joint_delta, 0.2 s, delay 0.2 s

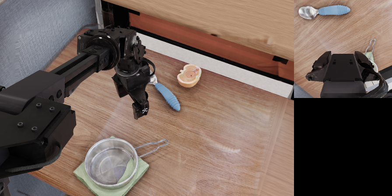R joints 7 13 13 -1 60 40, 340 43 87, 2 -4 -100, -53 -85 2, 55. Camera 18 -152 607, 53 27 -81, 45 -89 0

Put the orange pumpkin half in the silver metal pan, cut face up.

R452610334506543344501
